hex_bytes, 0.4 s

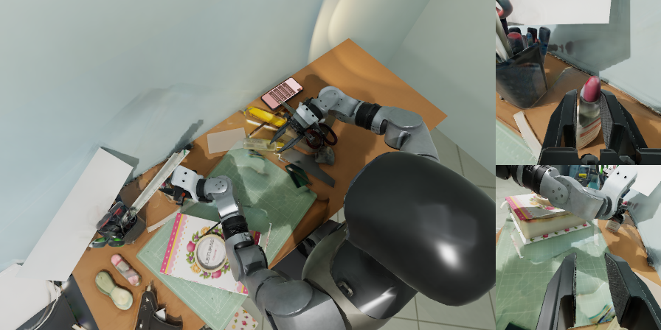R 72 602 306, -76 27 -59, -65 -18 74, 23. L -228 676 229, -96 25 15, 16 2 99, 17. Camera 770, 0 92 39, 100 0 0

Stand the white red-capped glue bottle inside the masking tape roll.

800800800800800800B8D8A87E871A7B38227D6FFF
